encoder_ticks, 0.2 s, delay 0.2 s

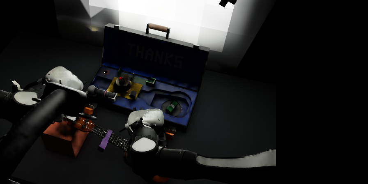R joints -22 -67 23 -85 -68 28, 309 -62 115, -8 51 -86, 99 11 -3, 90, tips -44 -131 68, -43 -13 76, -30 -74 2, -42 -74 -12, -52 -71 -29. L joints 32 -45 22 82 66 -15, 338 178 157, 1 7 -100, 100 -7 1, 35, tips 10 -99 78, 11 -39 79, 18 -73 14, 36 -72 6, 55 -70 -2. Camera -148 -204 938, 60 20 -77, 31 -95 0
1803,1285,2308,1086,1272,2368,90,-44,-131,68,-43,-13,76,-30,-74,2,-42,-74,-12,-52,-71,-29,2417,1536,2293,2985,2799,1874,35,10,-99,78,11,-39,79,18,-73,14,36,-72,6,55,-70,-2

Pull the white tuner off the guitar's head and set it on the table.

1751,1221,2347,1043,1188,2392,95,-44,-130,68,-43,-13,76,-30,-74,2,-42,-74,-12,-52,-71,-29,2417,1536,2293,2985,2799,1874,41,10,-99,78,11,-39,79,18,-73,14,36,-72,6,55,-70,-2
